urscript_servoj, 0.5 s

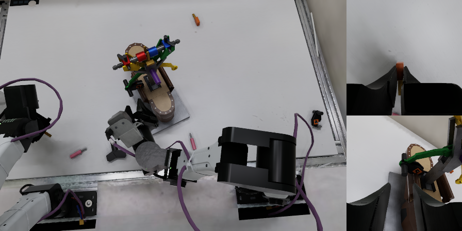R joints 77 110 44 67 56 -26, 244 71 138, 94 35 2, 31 -86 41, 36. L joints 2 64 33 -31 -30 -46, 228 375 59, 38 51 -77, 82 -57 2, 11. Camera -30 -28 804, 33 -1 -94, -7 -100 -1
servoj([1.3352, 1.9203, 0.7745, 1.1751, 0.9839, -0.4503]) # right
rq_move(148) # right
servoj([0.0377, 1.1216, 0.5726, -0.5490, -0.5262, -0.8038]) # left
rq_move(223) # left

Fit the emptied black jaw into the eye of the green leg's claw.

servoj([1.3341, 1.9202, 0.7745, 1.1752, 0.9839, -0.4503]) # right
rq_move(147) # right
servoj([0.0480, 1.1983, 0.4449, -0.3121, -0.6401, -0.8257]) # left
rq_move(255) # left
